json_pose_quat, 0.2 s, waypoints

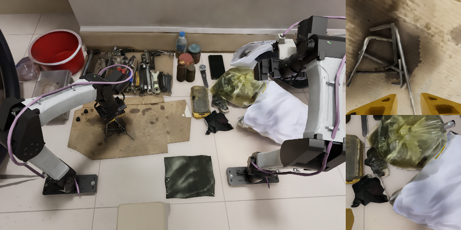R 274 -397 314, 46 3 -89, 3 -100 -2, 94. L 255 187 103, 11 2 -99, 54 -84 5, 20. Camera -180 -24 863, 49 -3 -87, -5 -100 1
{"right": {"position": [0.274, -0.397, 0.314], "rotation": [0.011, -0.971, -0.012, -0.237], "gripper": 0.094}, "left": {"position": [0.255, 0.187, 0.103], "rotation": [0.007, 0.957, 0.284, 0.056], "gripper": 0.020}}

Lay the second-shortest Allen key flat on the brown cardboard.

{"left": {"position": [0.250, 0.195, 0.099], "rotation": [-0.016, 0.957, 0.286, 0.052]}}
